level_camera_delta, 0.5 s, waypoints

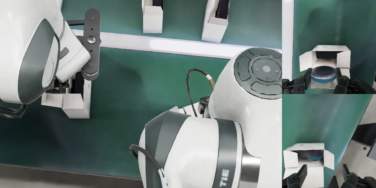R 147 706 104, 4 100 -8, 33 -8 -94, 73. L -164 705 255, -1 100 1, 0 1 -100, 52. Camera 852, 0 96 28, 100 0 0

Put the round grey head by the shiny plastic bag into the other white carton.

R500500500500500500499 L503527504499500499460
